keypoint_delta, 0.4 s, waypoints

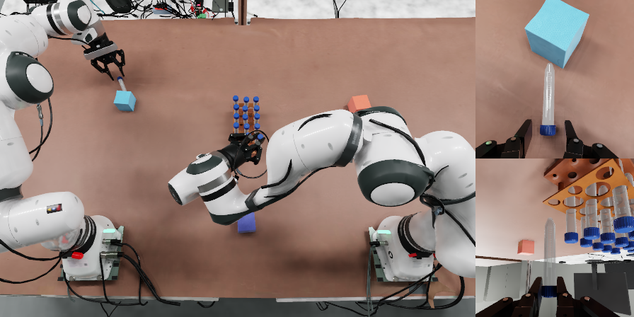R 62 873 393, 66 40 64, -70 3 71, 20. L -522 1008 752, 15 92 -35, -91 -1 -43, 41. Camera 1045, -1 94 35, 100 1 0

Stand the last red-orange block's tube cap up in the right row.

R496510500483504514511503485 L501511496498501500506500505
